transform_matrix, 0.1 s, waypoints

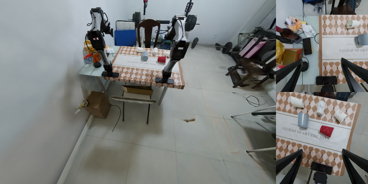R 244 -273 292, 42 15 -89, 24 -97 -5, 98. L 274 355 309, 48 -1 -88, 0 -100 1, 98. Camera -718 -129 737, 58 9 -81, 16 -99 0
right matrix: 0.872 0.244 0.425 0.244 0.198 -0.969 0.150 -0.273 0.448 -0.046 -0.893 0.292; gripper: 0.098
left matrix: 0.878 0.005 0.478 0.274 0.010 -1.000 -0.009 0.355 0.478 0.013 -0.878 0.309; gripper: 0.098

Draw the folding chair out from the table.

right matrix: 0.872 0.287 0.396 0.217 0.235 -0.956 0.177 -0.227 0.429 -0.061 -0.901 0.282
